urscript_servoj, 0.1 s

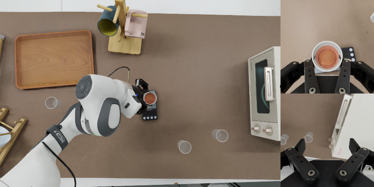R joints -3 -5 0 -93 -3 83 -15, 502 -452 373, -8 -5 -100, 22 -98 3, 87. L joints -40 17 -5 -114 -48 142 90, 483 -59 94, -4 -57 -82, -100 6 1, 50. Camera 434 -16 865, 9 0 -100, 0 -100 0
servoj([-0.0608, -0.0908, 0.0038, -1.6148, -0.0600, 1.4499, -0.2564]) # right
rq_move(1) # right
servoj([-0.6961, 0.2917, -0.0918, -1.9843, -0.8358, 2.4825, 1.5766]) # left
rq_move(109) # left

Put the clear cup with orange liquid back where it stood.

servoj([-0.6911, 0.1896, -0.0978, -2.0975, -0.8562, 2.4836, 1.6123]) # left
rq_move(106) # left
